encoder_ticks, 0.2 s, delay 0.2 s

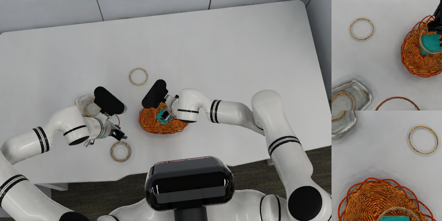R joints 68 112 -152 -57 51 54 28, 384 -7 68, 29 11 -95, 72 -68 14, 4. L joints -52 -66 152 108 -63 -50 -26, 309 171 162, 19 -20 -96, -71 -71 1, 3. Camera 17 49 1366, 27 -3 -96, -12 -99 0
2821,3327,313,1399,2632,2657,2368,4,1460,1297,3774,3277,1328,1475,1747,3

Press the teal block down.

2774,3234,319,1247,2648,2685,2391,0,1460,1297,3774,3277,1328,1475,1747,0
